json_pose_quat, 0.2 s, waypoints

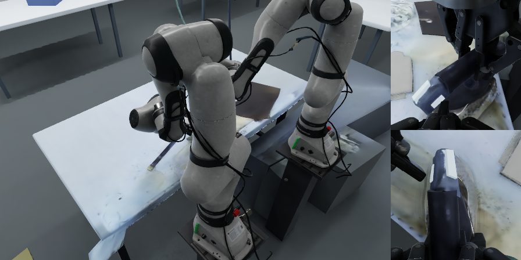R 336 -13 100, -2 -1 -100, 68 -73 0, 33. L 375 69 104, -2 -79 -61, -100 -1 4, 0. Camera -326 682 950, 55 -49 -68, -67 -74 0
{"right": {"position": [0.336, -0.013, 0.100], "rotation": [0.003, 0.931, 0.366, -0.010], "gripper": 0.033}, "left": {"position": [0.375, 0.069, 0.104], "rotation": [0.324, 0.641, -0.626, 0.302], "gripper": 0.000}}

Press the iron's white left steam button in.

{"right": {"position": [0.333, -0.011, 0.089], "rotation": [0.000, 0.933, 0.360, -0.001], "gripper": 0.000}, "left": {"position": [0.379, 0.069, 0.099], "rotation": [0.308, 0.640, -0.632, 0.311]}}
